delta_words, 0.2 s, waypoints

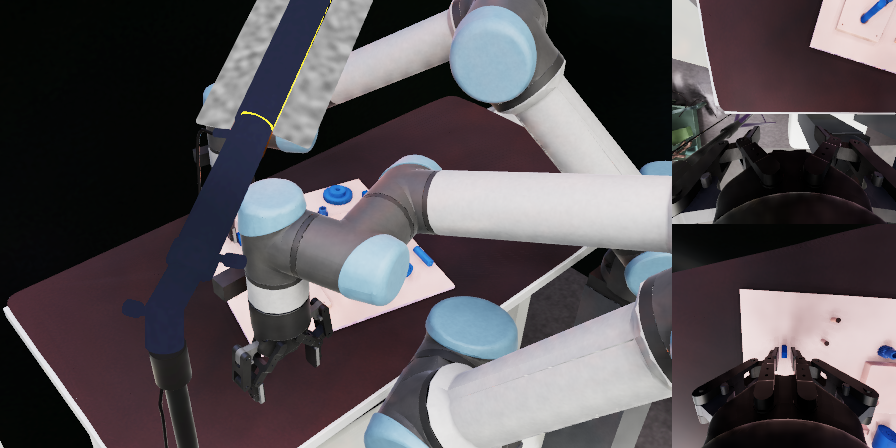R -190 887 1127, 0 100 0, 87 0 49, 20. L -71 775 667, 1 100 0, 75 -1 66, 85. Camera 925, 0 61 79, 100 1 0

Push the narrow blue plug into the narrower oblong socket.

R tipaway 0 close 20 L right 0
